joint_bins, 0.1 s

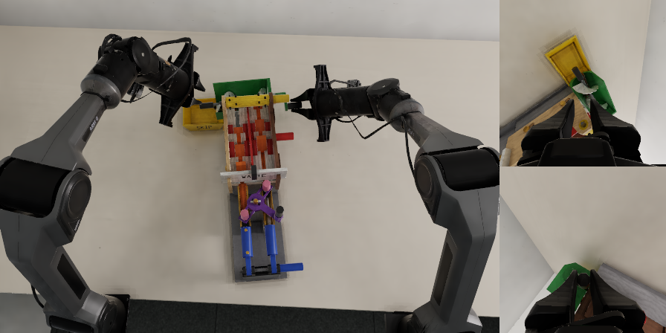R joints 11 125 -83 71 42 30, 470 -68 67, 31 68 -66, -86 -10 -50, 15. L joints -13 111 -88 -22 53 -68, 436 152 149, 28 -35 -89, 88 -29 39, 21. Camera -3 12 840, 38 3 -93, 5 -100 -1

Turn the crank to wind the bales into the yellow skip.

128 128 126 125 129 131 37 128 128 128 128 128 128 54
